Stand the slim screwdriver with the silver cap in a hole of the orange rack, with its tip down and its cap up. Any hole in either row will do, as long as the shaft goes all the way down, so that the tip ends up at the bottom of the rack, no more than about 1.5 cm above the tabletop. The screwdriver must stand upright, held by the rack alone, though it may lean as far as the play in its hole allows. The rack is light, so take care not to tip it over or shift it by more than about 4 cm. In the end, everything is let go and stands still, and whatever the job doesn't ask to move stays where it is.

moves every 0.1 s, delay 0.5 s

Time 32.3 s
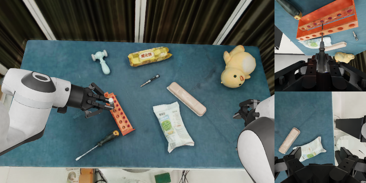C568 R576648278499600499490499400085e566563160 L481684310583556497504500600015e436560233

L502509499
L502510499
L501511500
L501509500
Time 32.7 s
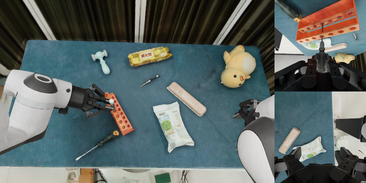C568 R576648278499600499490499400085e566563160 L481686310583556497504500600015e434561234

L501510500
L500510500
L500509500
L500510501
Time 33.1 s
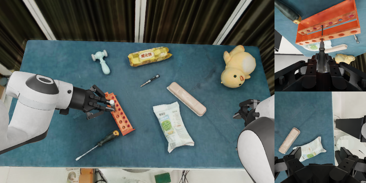C568 R576648278499600499490499400085e566563160 L481689310583556497504500600015e431562236

L500510501
L501509501
L501510502
L500510502
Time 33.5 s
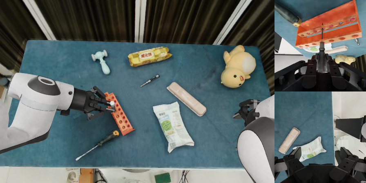C568 R576648278499600499490499400085e566563160 L481691310583556497504500600015e429563237

L500509502
L500508503
L500507503
L499508503
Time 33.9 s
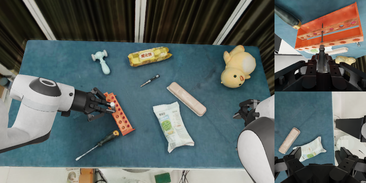C568 R576648278499600499490499400085e566563160 L481693309583556497504500600015e427564239

L499508502
L500500500500500500490
hold
hold
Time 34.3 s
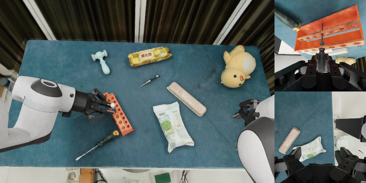C568 R576648278499600499490499400085e566563160 L482695309583555497504500600015e425565240

hold
L500500500500500500519
L500500500500500500519
L500500500500500500519
L500500500500500500511
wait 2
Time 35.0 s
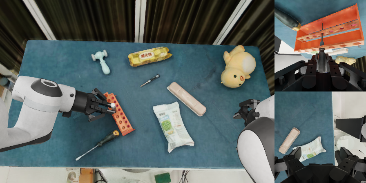C568 R576648278499600499490499400085e566563160 L482695309583555497504500600015e425565240

hold
hold
hold
hold
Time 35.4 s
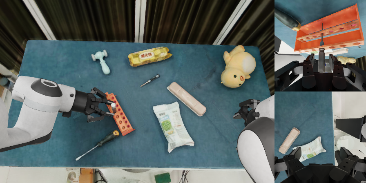C568 R576648278499600499490499400085e566563160 L481695309583555497504500600034e425565240

hold
hold
L492492501500500500517
L485486501500500500517
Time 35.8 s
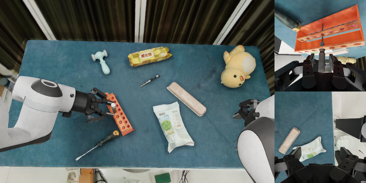C568 R576648278499600499490499400085e566563160 L482695309583555496504500600034e425565241

L471474502500500500531
L459464501500500500522
L452459500500501501531
L450460498499501502522
L465472495498501503514
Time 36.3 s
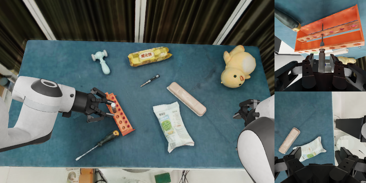C568 R576648278499600499490499400085e566563160 L481694309583555497504500600046e426564239

L481484494497501503506
L493493493496501502500
L499497493495502502500
L499499493495501502500
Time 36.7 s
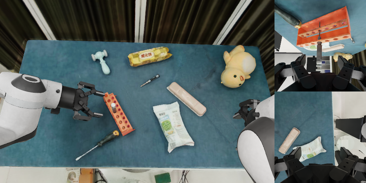C568 R576648278499600499490499400085e566563160 L469684311585553499503497600079e429562235

L499499493495501502500
L499499495496501501500
L499498497
L498498499
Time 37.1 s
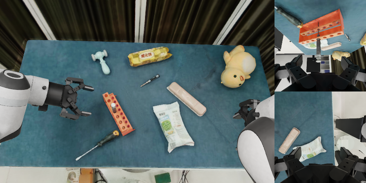C568 R576648278499600499490499400085e566563160 L465680312584554500503496600084e432560231

L498499501
L499499501
hold
hold
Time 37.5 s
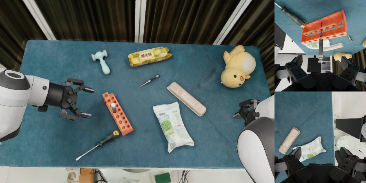C568 R576648278499600499490499400085e566563160 L465681310584555497504500600084e433560231

hold
hold
hold
hold
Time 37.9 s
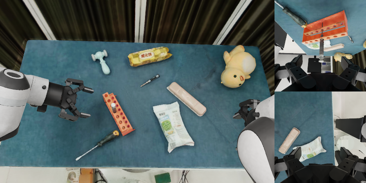C568 R576648278499600499490499400085e566563160 L464680310583555496504501600084e433560231

hold
hold
hold
hold
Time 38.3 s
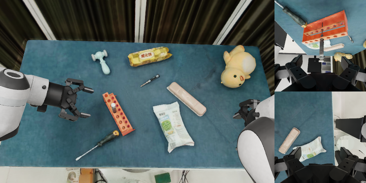C568 R576648278499600499490499400085e566563160 L464680310583555496504501600084e433560231

hold
hold
hold
hold
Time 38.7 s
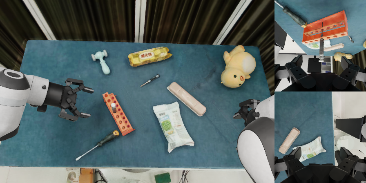C568 R576648278499600499490499400085e566563160 L464680310583555496504501600084e433560231

done
